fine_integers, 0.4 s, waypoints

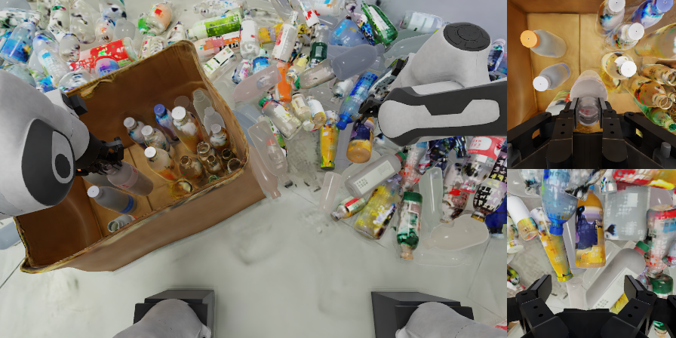R 506 -221 231, 0 0 -100, -36 -93 0, 84. L 357 435 332, 3 1 -100, 45 -89 0, 23. Camera 172 104 938, 29 2 -96, 1 -100 -1
50577,-22080,23129,-30867,5666,-25,8450,35711,43479,33230,-30527,-7232,-446,2317

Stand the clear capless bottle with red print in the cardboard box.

51336,-22494,13482,-31056,4683,39,8480,35806,43698,22956,-30605,-6869,-386,2
